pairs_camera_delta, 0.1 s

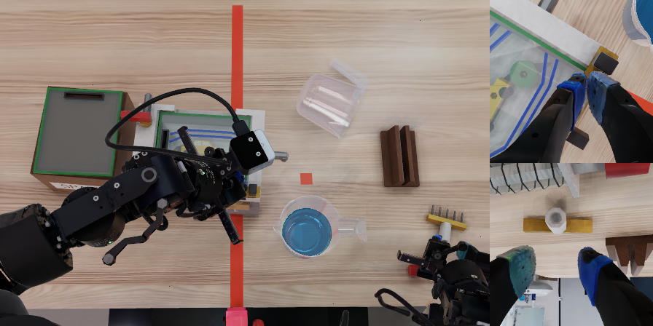R 311 122 851, 17 -34 92, -96 -26 8, 29. L -6 29 776, 46 4 89, 44 86 -26, 3. Camera 896, 0 -29 -96

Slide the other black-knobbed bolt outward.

R: position x=+0 y=+0 z=+0 grip=+1 | L: position x=+8 y=+1 z=+1 rotation rx=-0.2 ry=-0.6 rz=-0.3 grip=+1
